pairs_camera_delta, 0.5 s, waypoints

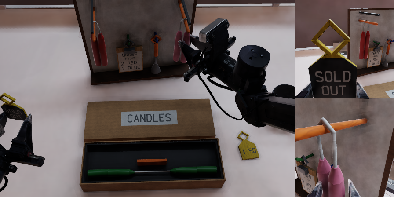R 97 -139 753, -68 -60 43, 74 -55 39, 31. L -255 39 591, 18 -80 57, 98 14 -11, 44. Camera 721, -1 -58 -82

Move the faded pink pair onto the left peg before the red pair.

R: position x=+1 y=+0 z=+2 rotation rx=-0.3 ry=+0.6 rz=+0.4 grip=-1 | L: position x=+0 y=+0 z=+0 rotation rx=-0.1 ry=+0.0 rz=+0.0 grip=-44
